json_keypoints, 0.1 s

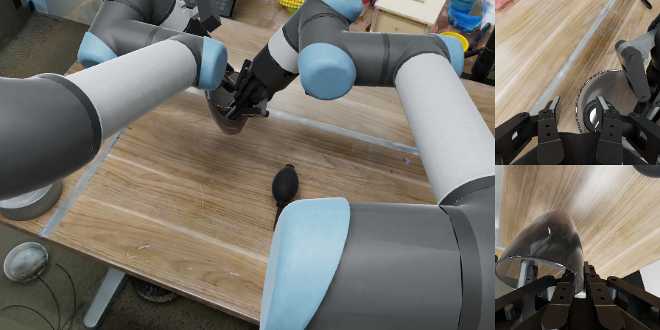R 610 224 169, -24 52 -82, -87 -50 -6, 6. L 686 268 171, 23 -52 -82, -86 -50 7, 42. Camera 34 -19 870, 54 20 -81, 35 -94 0
{"right": {"points": [639.2, 162.1, 267.0, 621.9, 231.0, 169.3, 599.0, 217.8, 167.7]}, "left": {"points": [657.9, 330.8, 269.2, 659.3, 252.8, 172.8, 712.8, 284.1, 168.3]}}

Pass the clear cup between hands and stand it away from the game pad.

{"right": {"points": [639.2, 161.8, 266.9, 619.3, 229.2, 169.1, 601.8, 219.2, 167.8]}, "left": {"points": [657.3, 330.8, 266.4, 658.3, 252.9, 170.0, 711.8, 284.1, 165.3]}}
